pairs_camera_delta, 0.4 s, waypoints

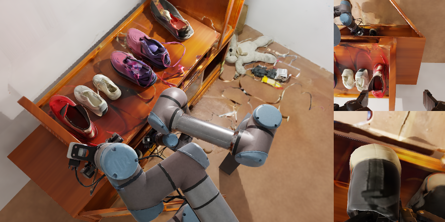R -117 174 1842, -46 5 88, -40 88 -26, 13. L -216 134 895, -38 8 92, -61 72 -32, 88. Camera 1871, 0 -41 -91

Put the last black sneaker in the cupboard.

R: position x=-60 y=-6 z=+10 rotation rx=-0.7 ry=-5.7 rz=+16.1 grip=-12 | L: grip=+1
